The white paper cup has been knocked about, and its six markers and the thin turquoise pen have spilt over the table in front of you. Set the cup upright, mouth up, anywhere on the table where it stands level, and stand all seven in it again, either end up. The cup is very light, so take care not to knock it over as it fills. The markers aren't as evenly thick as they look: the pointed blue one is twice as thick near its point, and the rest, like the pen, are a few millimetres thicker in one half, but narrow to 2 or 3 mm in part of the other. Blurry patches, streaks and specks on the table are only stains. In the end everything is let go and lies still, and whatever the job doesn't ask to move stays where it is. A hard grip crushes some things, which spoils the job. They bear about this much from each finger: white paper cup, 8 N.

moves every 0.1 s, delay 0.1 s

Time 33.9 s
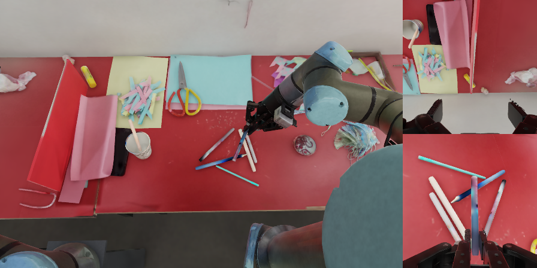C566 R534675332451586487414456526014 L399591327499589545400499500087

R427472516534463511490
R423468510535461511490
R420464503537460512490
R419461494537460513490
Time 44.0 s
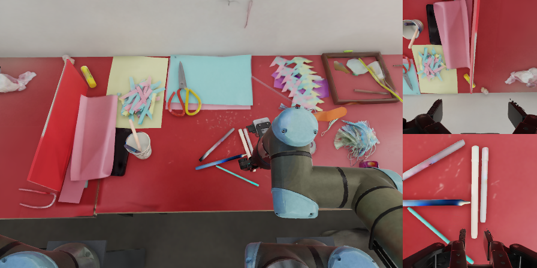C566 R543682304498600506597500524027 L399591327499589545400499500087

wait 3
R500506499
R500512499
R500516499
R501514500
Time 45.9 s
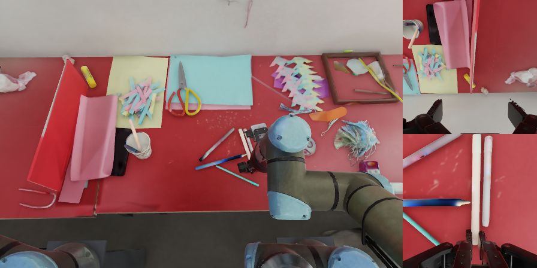C566 R543690304498600506597500524010 L399591327499589545400499500087

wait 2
R500494500
R500488500
R500483500
R500483500
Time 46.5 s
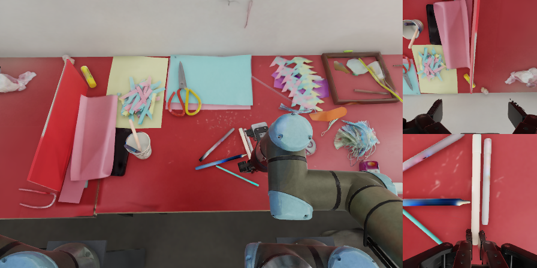C566 R543687304498600506597500524010 L399591327499589545400499500087

R500483500
R500483501
R500490501
R500495501
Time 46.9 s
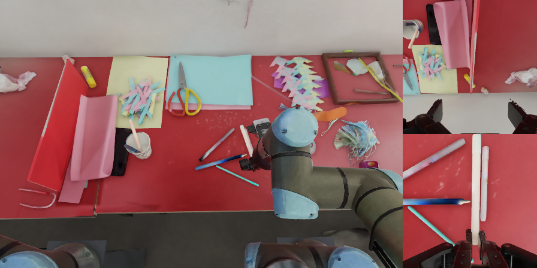C566 R543681304498600506597500524010 L399591327499589545400499500087

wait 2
R499500500
R495499500498500502490
R489497501495500504490
R482495501491499506490
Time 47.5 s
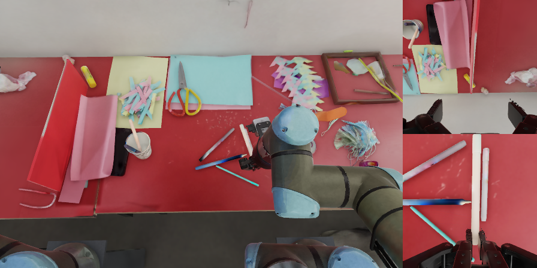C566 R542681304497600505597501524010 L399591327499589545400499500087

R476494500488500507490
R471491499486500509490
R466488498483501510490
R462484498481501511490
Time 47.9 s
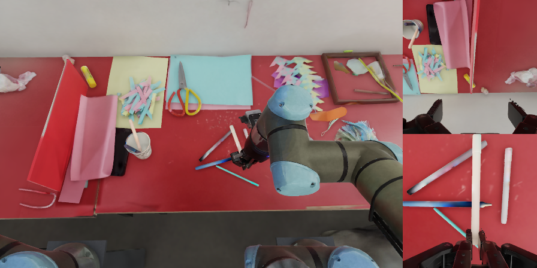C566 R533678304488599490596514523010 L399591327499589545400499500087

R458480497479502511490
R456475496477503511490
R454471496475504511490
R453467497474505510490
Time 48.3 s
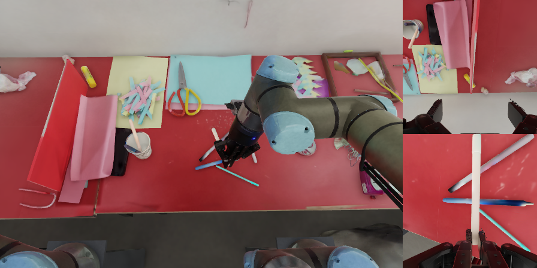C566 R518670302474590464594532514010 L399591327499589545400499500087

R451463498473506509490
R451460499472507507490
R450458502472507506490
R451457504472508505490
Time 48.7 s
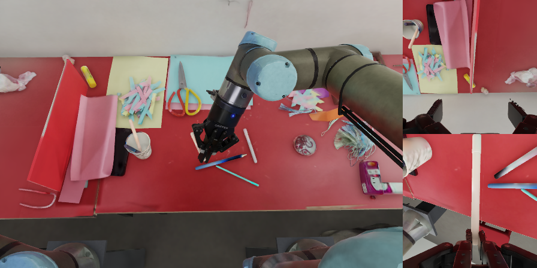C566 R500657302462569439590544493010 L399591327499589545400499500087

R451457507472508503490
R453458509473509501490
R454460512474508500490
R457463513476509499490
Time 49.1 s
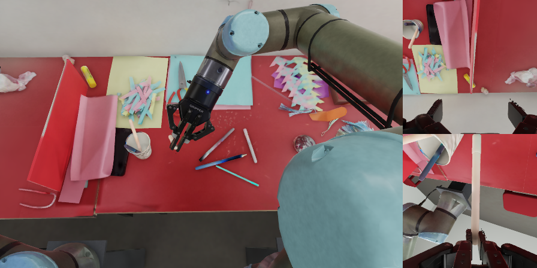C566 R483641304452544424586540469010 L399591327499589545400499500087

R459468514477508498490
R463472513479507497490
R466477513481506497490
R472481512484506497490
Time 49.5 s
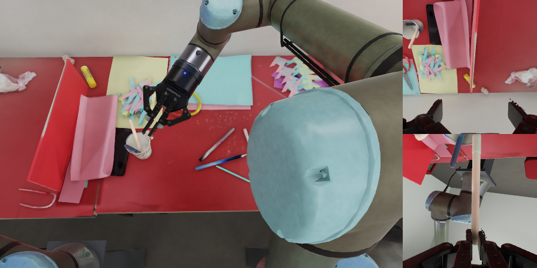C566 R468629309446523419583526451010 L399591327499589545400499500087

R477485510488505497490
R483489508491503497490
R489494505495502498490
R495498503
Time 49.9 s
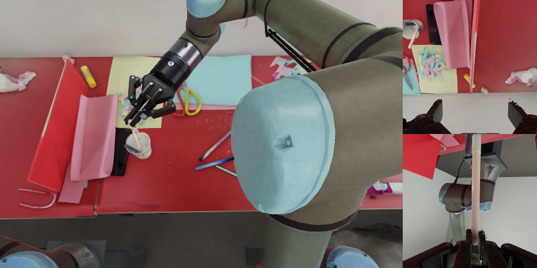C566 R460624312442513420581515444010 L399591327499589545400499500087

hold
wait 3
R499506498
R498512496
R497516495
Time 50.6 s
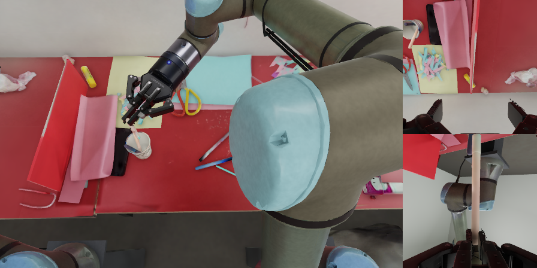C566 R459625312441512420581515443010 L399591327499589545400499500087

R497516496
R498516496
R498517495499500500490
R497517495
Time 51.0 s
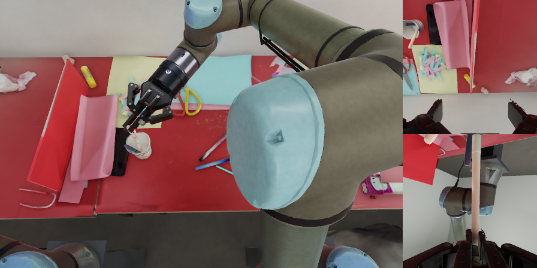C566 R459630311441512420581515443010 L399591327499589545400499500087

R497517495
R498516497
R500517498
R500517500
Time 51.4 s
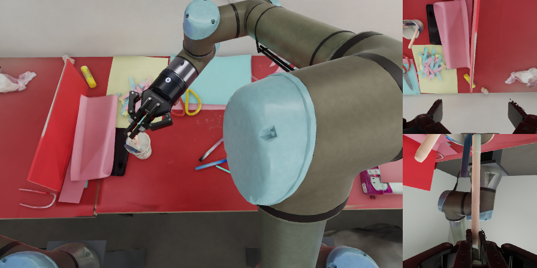C566 R458636309441512420581514443010 L399591327499589545400499500087

R500518500
R500513500
R500514500
R500514500
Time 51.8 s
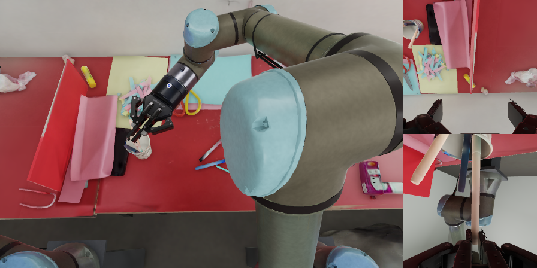C566 R458641309441512420581514443010 L399591327499589545400499500087

R500518500
R500517499
R500514500
R500510500
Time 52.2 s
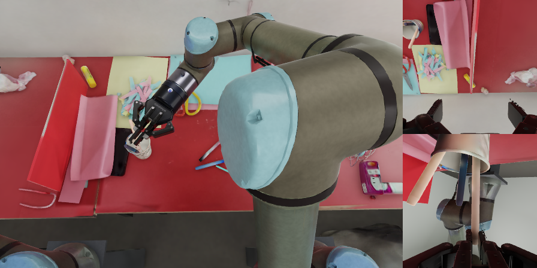C566 R458647309441512420581514443010 L399591327499589545400499500087

R500509500
R500506499500499500516
R500503499500499500516
R500501500500500500516
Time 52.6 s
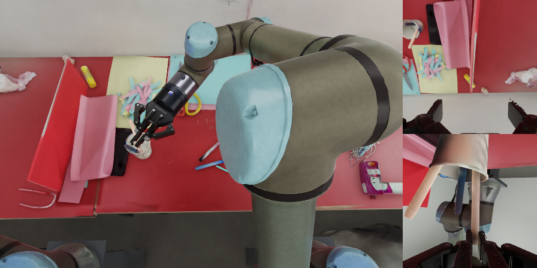C566 R458650309441512420581514443015 L399591327499589545400499500087

R500501500500500500507
hold
hold
hold
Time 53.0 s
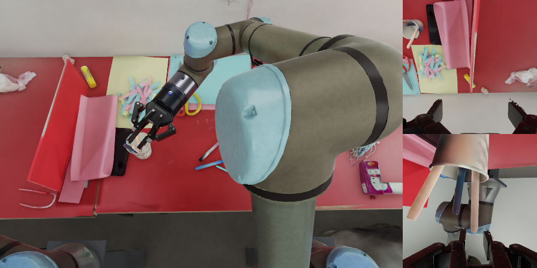C566 R458650309442512420581514443026 L399591327499589545400499500087

hold
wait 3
R503496504
R506492507
R508488511
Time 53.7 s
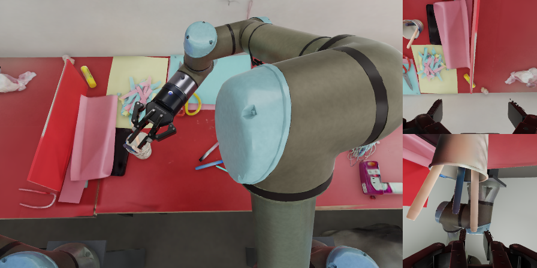C566 R458649310442512420581514443026 L399591327499589545400499500087

R507488510
R505491508
R507491504503496496500
R509490502507491492500
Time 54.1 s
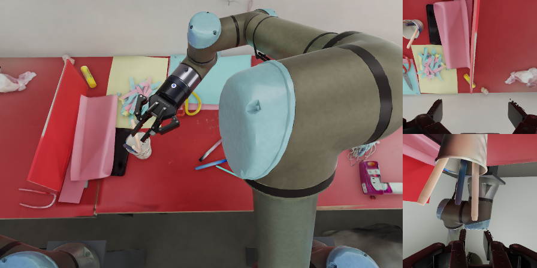C566 R461646313442512419582514444026 L399591327499589545400499500087

R511487501509487488500
R511487500510486488500
R511487501509487488500
R511488501510487488500
